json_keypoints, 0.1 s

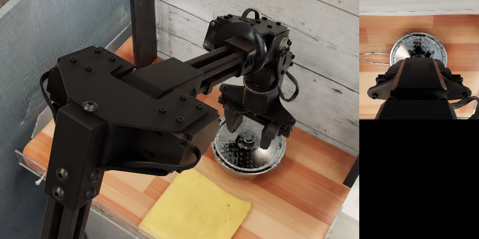R 357 14 57, 0 -1 -100, 5 -100 1, 35. Camera 2 -137 628, 45 33 -83, 59 -80 0
{"arm": {"points": [357.3, 15.2, 176.6, 355.9, 41.5, 56.3, 358.8, -13.9, 56.9]}}

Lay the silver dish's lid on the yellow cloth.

{"arm": {"points": [356.2, 17.5, 168.9, 355.4, 43.1, 48.6, 358.2, -10.9, 49.2]}}
